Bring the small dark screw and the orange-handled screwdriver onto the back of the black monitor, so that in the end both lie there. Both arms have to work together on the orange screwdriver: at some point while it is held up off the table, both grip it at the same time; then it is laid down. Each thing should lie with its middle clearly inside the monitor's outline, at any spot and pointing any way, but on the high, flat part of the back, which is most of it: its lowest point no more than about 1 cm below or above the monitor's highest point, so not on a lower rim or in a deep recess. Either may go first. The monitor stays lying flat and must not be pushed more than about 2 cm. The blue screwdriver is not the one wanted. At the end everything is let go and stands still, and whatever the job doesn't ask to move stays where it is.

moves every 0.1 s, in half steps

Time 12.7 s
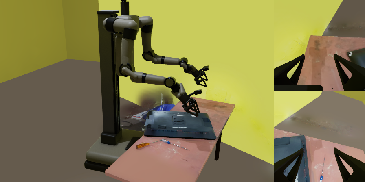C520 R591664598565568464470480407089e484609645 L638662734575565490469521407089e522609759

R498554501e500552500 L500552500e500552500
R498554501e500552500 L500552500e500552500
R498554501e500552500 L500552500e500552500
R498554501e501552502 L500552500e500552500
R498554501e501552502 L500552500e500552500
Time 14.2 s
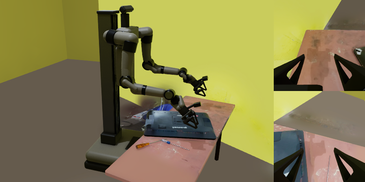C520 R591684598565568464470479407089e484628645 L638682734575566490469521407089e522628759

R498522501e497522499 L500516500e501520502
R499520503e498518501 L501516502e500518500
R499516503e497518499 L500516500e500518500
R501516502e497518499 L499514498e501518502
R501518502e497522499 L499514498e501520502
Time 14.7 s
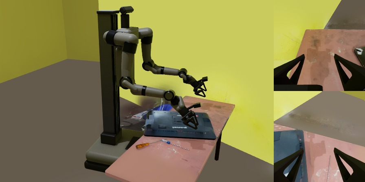C520 R591685598565567464470479407089e484629645 L638683734575566490469520407089e522629759

R497518499e498520501 L501518502e501520502
R500516500e498518501 L503514501e500518500
R499516503e497518499 L500514500e500518500
R501516502e497520499 L500514500e499520503
R501516502e497522499 L499516498e499522503
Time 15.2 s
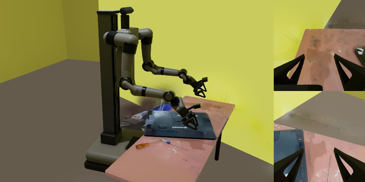C520 R591686598565568464470479407089e484630645 L638684734575566490469520407089e522630759

R498520501e498522501 L500518500e501520502
R498516501e498518501 L500514500e500518500
R498514501e498516501 L501512502e501514502
R500512500e499514498 L500510500e501514502
R501512502e499514498 L500510500e501514502
R499512503e497514499 L500510500e499514503
R500510500e497514499 L501510502e499514503
R500512500 L500510500
R501510502 L500510500
R501510502 L500510500
R500510500 L500508500
R500510500 L500508500
R501510502 L500510500
R501510502 L500510500
R500508500 L500510500
R500508500 L499510498
R500510500 L499510498
R500510500 L500508500
R500508500 L500508500
R500510500 L500510500
R500510500 L500510500
R500510500 L500508500
R500510500 L500510500
R500510500 L500510500
R500508500 L500510500
R500510500 L500510500
R500510500 L500510500
R500508500 L500508500
R500510500 L500508500
R500510500 L500510500
R500510500 L500510500
R500510500 L500510500
R478510497501494502500 L490512501504506505500
R456512495502488506500 L477516501506510511500
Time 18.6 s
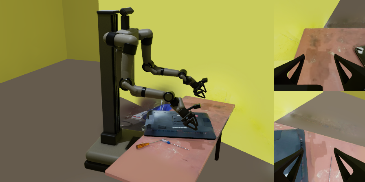C520 R591686599566567466472480406089e484631645 L637685734574566489468520407089e522631759

R431518489501484510492 L468518506509514516490
R415528483504484513492 L462522506512518517490
R420526486504484511500 L463524508512516517494
R422522487501484510495 L463522510509516516493
R421520490504482511495 L463522508510516518493
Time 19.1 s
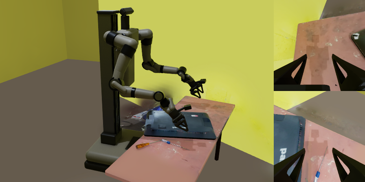C520 R573687597565573479489482402078e466630638 L629687735562577486452523415073e522629767

R422522487504482511500 L465522507510516518500
R422522487502482512495 L462522506510516518493
R422520492502482512494 L462518506510518518493
R426520492503482510500 L468514506509516516500
R426520492503482510495 L471514507509516516493
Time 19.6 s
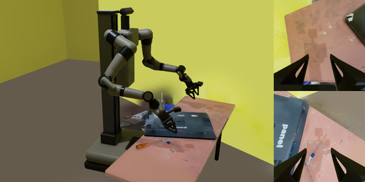C520 R556689594561578491505484401069e451624632 L619691737546587485438521425062e524625775

R422520494504480511495 L466516505510518518493
R425520495503482510500 L466516505509516516500
R425520495503482510495 L469514508511516515493
R422522498506480511494 L465516509512516517493
R425520495504482511500 L469516508509516516500
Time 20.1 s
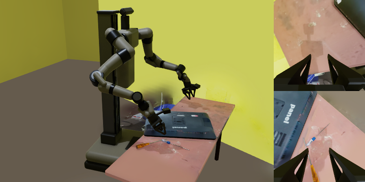C520 R540690591557582502520488403060e439618629 L611693736532594487426516435049e527619780

R427520496504482511495 L470514512511516515493
R423522497504480511495 L466516513512516517493
R427520496503482510500 L471514514511516515500
R425528495504482511495 L474520517513516515494
R423534497506482513495 L472528517514516517494
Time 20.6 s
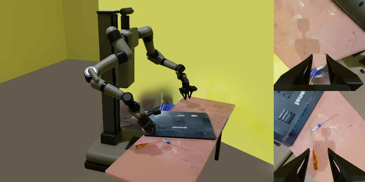C520 R522692590549586514538494408051e431612630 L601696736514598490414508450038e532612783

R436532496503484510500e483514520 L477526514511512513500
R452534495502486508500e492524521 L487528513509510510500
R465536495502490506500 L491534511509510508500
R472536490501494504500 L487538506507510508500
R484528497501492502500 L490530495502508506500
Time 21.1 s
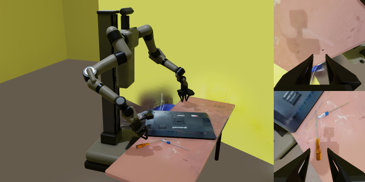C520 R511697589543588521547498412049e429613632 L596703739504600497410503457036e536610781

R486524496501494504500 L496522495501506504500
R490520495499494504500e506526513 L499520498503504503500
R494518494499494503500e507530517 L497522497501504504500
R498518494 L496522495501506502500
R491522497501498502500 L497522499503506501500
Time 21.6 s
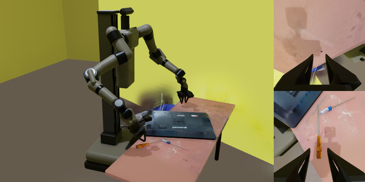C520 R508700588540589523550499414049e430615633 L595706739501600499408500460036e537610779

R491522499 L496522499503504503500
R492520496499496503500 L497520497
R497514497e505520509 L501514496
R501510497e505520509 L501512497
R506508498 L502510499
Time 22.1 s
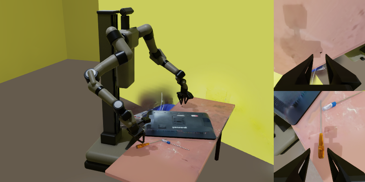C520 R506703589538589524552501414049e430616634 L594707739500600500408499461036e537610777

R503508497 L500510500
R505506496 L500510500
R503508497 L502508499
R501508497 L502508499
R501508497 L500508500
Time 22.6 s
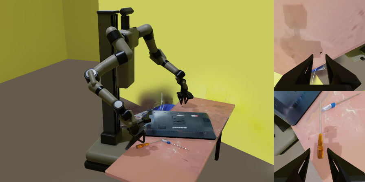C520 R507702588538589524552500415049e431616634 L594708739500600500408500461036e537610777

R500510500 L500510500
R500510500 L501510502
R500508500 L500510500
R500508500 L500510500
R500510500 L501510502
R498512501 L501510502
R500510500 L500510500
R500508500 L500510500
R500508500 L500510500
R500510500 L500508500
R498512501 L500508500
R500510500 L500508500
R500508500 L500510500
R500508500 L500510500
R500510500 L500508500
R500510500 L500508500
R500510500 L500510500
R504514499 L497512499
R508518498 L496514499
R511518494 L495516497
R510520497 L495518497501502502500
R506520494e513524506 L495518497
R505520496499500498500e511524509 L492518496
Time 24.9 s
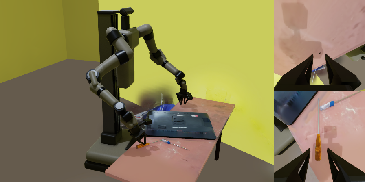C520 R508704587538590523552500415049e433617634 L594709739499600501407499462036e537611777

R504522501 L496516495
R503524503 L499518496
R503524501 L499516498
R502522499 L501514497
R501522497 L501514497
